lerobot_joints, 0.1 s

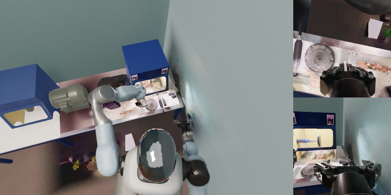R joints -97 77 33 129 10 -13 -3, 423 -210 190, 96 15 -24, 16 -99 2, 104. L joints -45 -72 111 -81 -16 -7 44, 512 114 53, 4 -1 -100, -50 86 -3, 10. Camera -44 30 1357, 45 3 -89, 7 -100 0
{"right_j1.pos": -96.9, "right_j2.pos": 77.4, "right_j3.pos": 33.3, "right_j4.pos": 129.1, "right_j5.pos": 10.0, "right_j6.pos": -13.0, "right_j7.pos": -2.8, "right_grip.pos": 100, "left_j1.pos": -45.1, "left_j2.pos": -72.5, "left_j3.pos": 110.9, "left_j4.pos": -81.0, "left_j5.pos": -15.7, "left_j6.pos": -6.6, "left_j7.pos": 43.9, "left_grip.pos": 9}

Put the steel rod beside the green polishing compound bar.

{"right_j1.pos": -96.9, "right_j2.pos": 77.4, "right_j3.pos": 33.3, "right_j4.pos": 129.1, "right_j5.pos": 10.0, "right_j6.pos": -13.0, "right_j7.pos": -2.8, "right_grip.pos": 100, "left_j1.pos": -45.4, "left_j2.pos": -71.5, "left_j3.pos": 112.6, "left_j4.pos": -81.1, "left_j5.pos": -10.4, "left_j6.pos": -14.1, "left_j7.pos": 43.2, "left_grip.pos": 0}
